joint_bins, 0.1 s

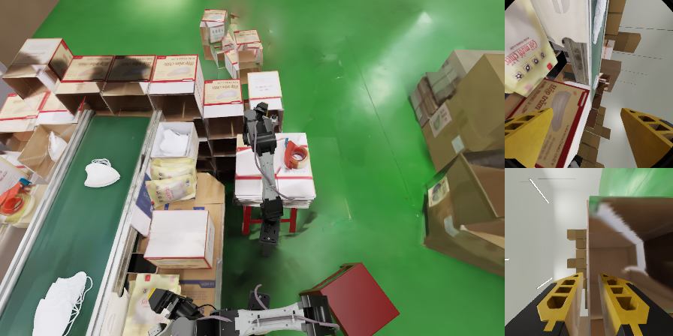R joints -67 133 69 62 42 90, 114 -758 120, -33 -94 -3, -1 3 -100, 19. L joints 16 44 29 -5 37 -85, 294 180 232, 88 -37 -28, 31 1 95, 93. Camera 10 219 1135, 9 -51 -86, -98 -18 0

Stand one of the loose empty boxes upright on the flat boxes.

128 128 127 129 128 128 21 128 128 128 128 128 128 254
